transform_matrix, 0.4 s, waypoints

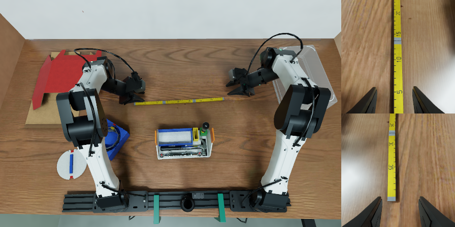R 440 -186 69, -3 74 -68, 100 5 1, 38. L 414 189 61, 0 -72 -70, -100 -4 4, 37. Camera 32 53 820, 37 2 -93, 0 -100 -2
right matrix: -0.039 0.999 -0.030 0.440 0.675 0.048 0.736 -0.186 0.737 0.009 -0.676 0.069; gripper: 0.038
left matrix: 0.055 -0.998 0.005 0.414 -0.694 -0.042 -0.719 0.189 0.718 0.036 -0.695 0.061; gripper: 0.037

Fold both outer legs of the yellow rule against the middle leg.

right matrix: -0.037 0.999 -0.037 0.439 0.665 0.052 0.745 -0.180 0.746 0.003 -0.666 0.067
left matrix: 0.035 -0.999 0.030 0.419 -0.673 -0.046 -0.738 0.214 0.739 0.005 -0.674 0.061; gripper: 0.038
